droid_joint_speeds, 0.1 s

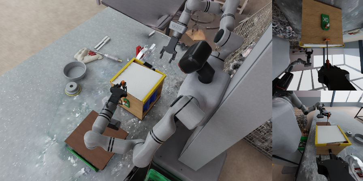R joints 25 47 -99 -105 -54 -74 122, 258 -156 272, 3 64 -77, 100 -4 0, 59. L joints -17 -91 62 64 60 103 80, 333 176 327, 22 -97 -6, 98 22 0, 14. Camera -27 595 1090, 31 -46 -83, -83 -56 0

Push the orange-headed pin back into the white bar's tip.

[0.00, 0.00, 0.00, 0.00, 0.00, 0.00, 0.00, 0.07, 0.00, -0.04, 0.04, -0.13, 0.03, 0.03, 0.15, 1.00]
